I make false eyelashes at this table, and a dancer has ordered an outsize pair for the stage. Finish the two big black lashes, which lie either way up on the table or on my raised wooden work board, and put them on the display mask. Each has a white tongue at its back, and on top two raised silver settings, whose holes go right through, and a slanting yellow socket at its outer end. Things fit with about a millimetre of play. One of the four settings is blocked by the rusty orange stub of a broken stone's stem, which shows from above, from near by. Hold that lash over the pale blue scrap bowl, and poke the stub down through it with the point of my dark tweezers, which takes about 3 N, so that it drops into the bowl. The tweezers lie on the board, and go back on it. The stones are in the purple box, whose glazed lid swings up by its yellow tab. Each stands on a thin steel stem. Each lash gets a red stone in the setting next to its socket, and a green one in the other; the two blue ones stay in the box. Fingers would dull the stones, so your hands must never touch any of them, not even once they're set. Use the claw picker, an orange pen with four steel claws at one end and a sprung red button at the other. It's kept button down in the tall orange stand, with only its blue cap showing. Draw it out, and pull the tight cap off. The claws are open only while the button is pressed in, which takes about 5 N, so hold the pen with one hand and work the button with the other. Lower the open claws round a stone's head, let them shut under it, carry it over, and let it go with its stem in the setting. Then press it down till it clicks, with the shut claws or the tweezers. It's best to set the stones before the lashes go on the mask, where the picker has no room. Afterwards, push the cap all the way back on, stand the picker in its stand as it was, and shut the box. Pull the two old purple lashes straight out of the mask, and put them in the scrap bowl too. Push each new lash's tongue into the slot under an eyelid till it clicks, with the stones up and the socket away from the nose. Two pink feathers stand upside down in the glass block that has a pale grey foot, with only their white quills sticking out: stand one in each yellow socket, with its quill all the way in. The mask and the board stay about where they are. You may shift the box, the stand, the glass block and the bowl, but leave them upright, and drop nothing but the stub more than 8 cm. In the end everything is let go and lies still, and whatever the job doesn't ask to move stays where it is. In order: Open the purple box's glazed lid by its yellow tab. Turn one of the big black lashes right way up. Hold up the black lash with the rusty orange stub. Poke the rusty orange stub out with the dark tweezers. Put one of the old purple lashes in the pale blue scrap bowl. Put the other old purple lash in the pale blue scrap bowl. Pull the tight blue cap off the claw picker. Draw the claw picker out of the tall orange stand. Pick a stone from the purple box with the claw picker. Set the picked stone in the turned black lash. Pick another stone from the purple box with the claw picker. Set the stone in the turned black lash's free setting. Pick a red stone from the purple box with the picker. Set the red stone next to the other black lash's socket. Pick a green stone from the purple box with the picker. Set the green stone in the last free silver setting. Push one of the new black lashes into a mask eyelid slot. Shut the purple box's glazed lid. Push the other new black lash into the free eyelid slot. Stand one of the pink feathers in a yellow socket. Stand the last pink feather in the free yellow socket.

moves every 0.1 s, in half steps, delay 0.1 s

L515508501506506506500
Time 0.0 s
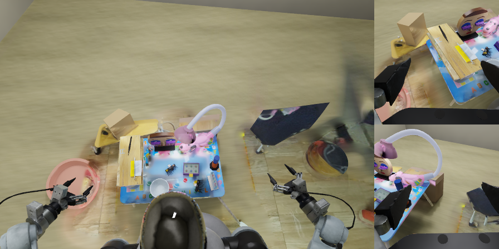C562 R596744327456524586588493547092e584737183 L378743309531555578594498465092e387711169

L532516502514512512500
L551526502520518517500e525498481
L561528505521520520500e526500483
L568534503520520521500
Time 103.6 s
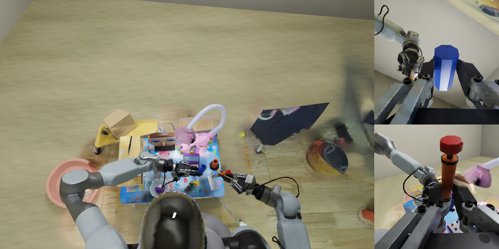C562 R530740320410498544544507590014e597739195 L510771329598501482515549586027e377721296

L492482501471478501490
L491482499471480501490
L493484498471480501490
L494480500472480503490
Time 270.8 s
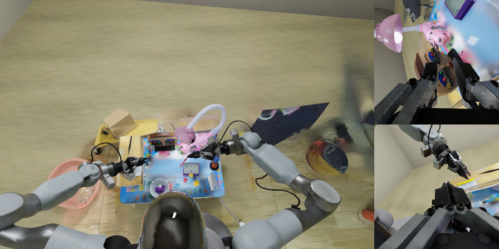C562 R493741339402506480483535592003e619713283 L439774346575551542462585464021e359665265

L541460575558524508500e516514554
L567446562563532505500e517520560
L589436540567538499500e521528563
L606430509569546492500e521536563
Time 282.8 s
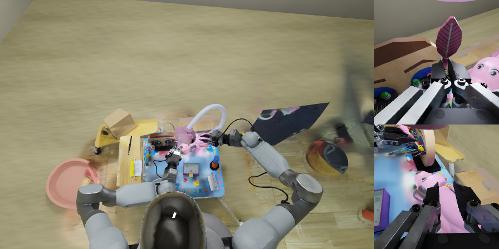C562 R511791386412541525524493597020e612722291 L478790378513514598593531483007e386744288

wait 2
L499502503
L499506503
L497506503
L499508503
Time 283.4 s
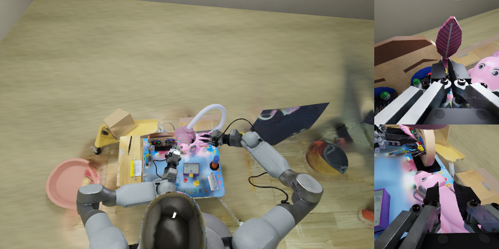C562 R511791386412541525524493597020e612722291 L478790379513514598594531483007e386744288

L499508503
L501510502
L501510502e503512491
L499510503e501512489
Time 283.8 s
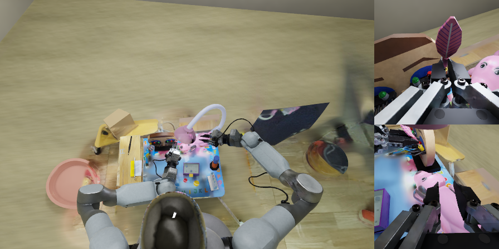C562 R511791386412541525524493597020e612722291 L478791380513514598594531483007e386744288

L497510503
L497508503
L498504501
hold
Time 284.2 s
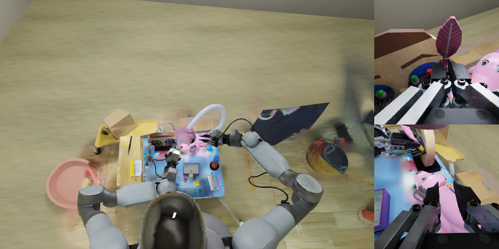C562 R511791386412541525524493597020e612722291 L477793380513514598594531483007e386746287

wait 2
L502500499499500498518
L500500500499500498518
L499502498500500500515
L499502498500500500507
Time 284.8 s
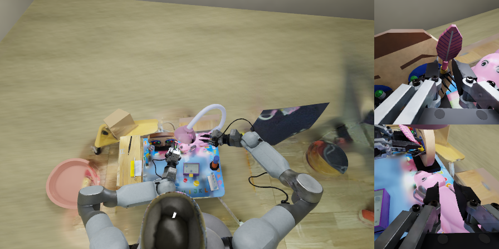C562 R511791386412541525524493597020e612722291 L477793381513514598594530483020e386746287

hold
hold
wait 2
L496496470
L492492444
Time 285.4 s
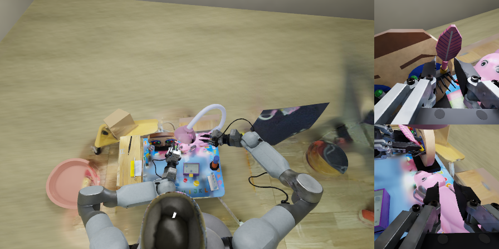C562 R511791386412541525524493597020e612722291 L477793380513514598594530484024e386746287

L498496442
L500494454
L498492461
L499494465e488512470
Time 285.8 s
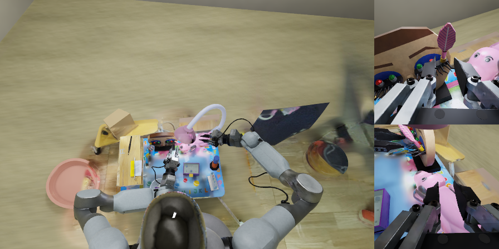C562 R511791386412541525524493597020e612722291 L476791370513514598594530484024e383746283

L499496471e490514470
L497496478
L499494484
L499494485
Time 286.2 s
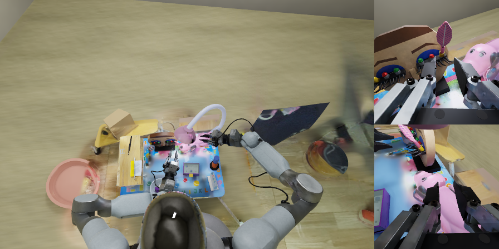C562 R511791386412541525524493597020e612722291 L475791365513514598594530483024e381748278

L499498485e495510478
L498498488e496512476
L498498488
L499496490
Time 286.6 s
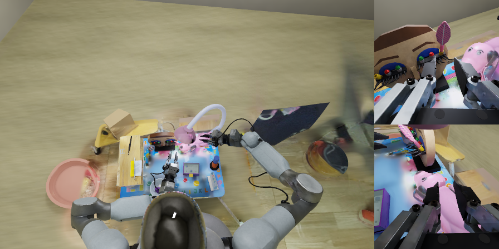C562 R511791386412541525524493597020e612722291 L475790362513514598594530483024e381749275

L499498492
L498498494
Le498506488
Le500508487
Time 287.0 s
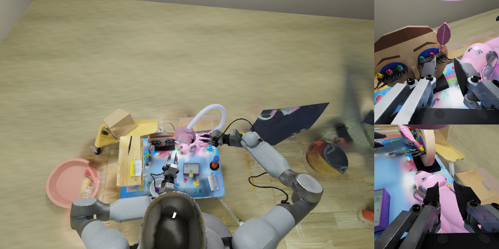C562 R511791386412541525524493597020e612722291 L475790361513514598594530483024e380749275

hold
hold
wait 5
R523502488503498501500e510500484
R582506454506494504500e531498448
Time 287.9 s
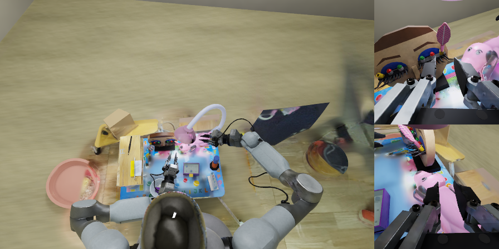C562 R511791385412540524523492597020e613722289 L475790361513514598594530483024e380750273

R655514413508488506500e552490409
R700520384510484499500e557474391
R690520381511484490500e548464402
R630512415507488489500e531468435
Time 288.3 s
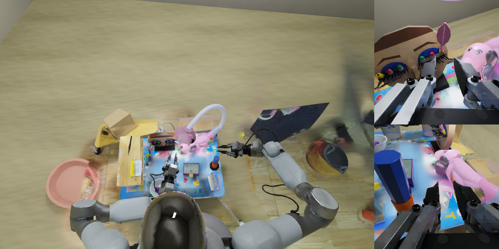C562 R541793366409537516512486598020e621720275 L475790361513514598594530483024e380750273

R554502465503496495500e512486473
R509496495
hold
hold
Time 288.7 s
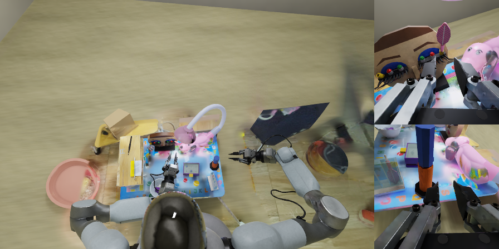C562 R552794358410540514508484598020e624716267 L475790361513514598594530483024e380750273

hold
R466510448496492512500e501506491
R408522347484482535500e501514472
R395526315477482539500e504516467
R442518388483490520500e502508480
